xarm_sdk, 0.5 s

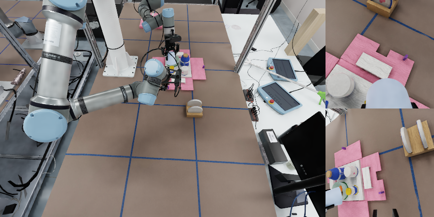R 402 -428 278, 20 54 -82, -13 -81 -57, 27. L 419 -94 177, 11 -36 -93, -87 -49 9, 69. Camera 401 -1120 1004, -2 56 -83, 100 4 0
right.set_servo_cartesian([402.0, -427.5, 278.4, -145.4, -5.5, -13.0])
right.set_gripper_position(261)
left.set_servo_cartesian([419.0, -94.4, 176.5, 174.2, -21.5, -58.3])
left.set_gripper_position(666)

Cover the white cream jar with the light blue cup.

right.set_servo_cartesian([395.6, -546.3, 281.0, -179.5, 0.0, -0.6])
right.set_gripper_position(267)
left.set_servo_cartesian([430.2, -72.1, 119.4, 179.8, 0.1, -59.1])
left.set_gripper_position(275)
